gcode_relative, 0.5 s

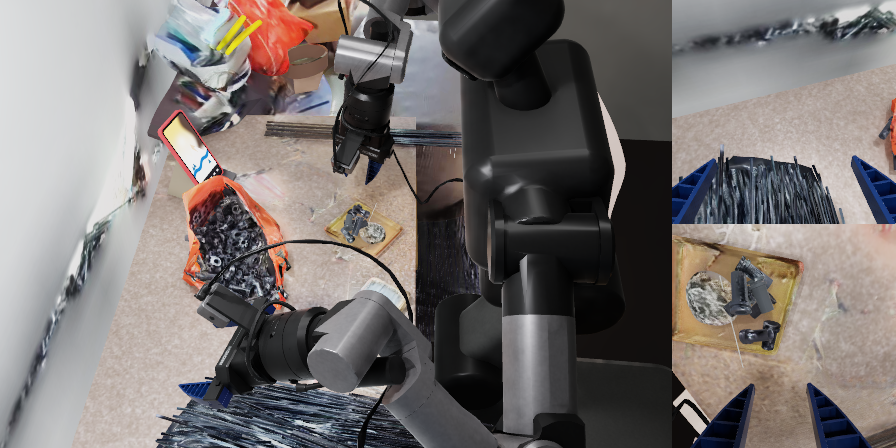R 254 -206 99, 10 -2 -100, 93 -36 10, 40. L 440 316 235, 78 -23 -58, -26 -96 2, 102. Camera 203 860 1133, 6 -67 -74, -100 -8 -1

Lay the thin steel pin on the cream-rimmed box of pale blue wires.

T1 G91 G1 X-16.9 Y9.6 Z-12.6 A-4.6 B5.0 C3.8 S39.6
